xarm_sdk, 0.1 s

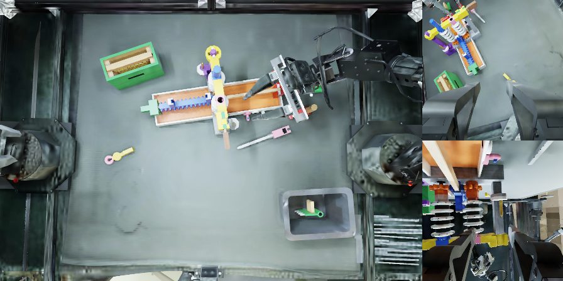R 117 -98 123, -36 87 -33, -93 -37 5, 45. L 11 309 320, 0 -68 -73, -92 28 -27, 32. Camera -5 -7 717, 7 1 -100, 1 -100 0
right.set_servo_cartesian([116.7, -98.4, 123.3, 170.7, 70.4, -77.2])
right.set_gripper_position(606)
left.set_servo_cartesian([11.3, 308.5, 320.2, -160.0, -38.9, -120.1])
left.set_gripper_position(421)

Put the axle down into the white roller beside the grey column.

right.set_servo_cartesian([93.8, -120.0, 115.7, 168.2, 64.2, -75.7])
right.set_gripper_position(596)
left.set_servo_cartesian([11.2, 308.6, 320.2, -160.0, -38.9, -120.1])
left.set_gripper_position(425)
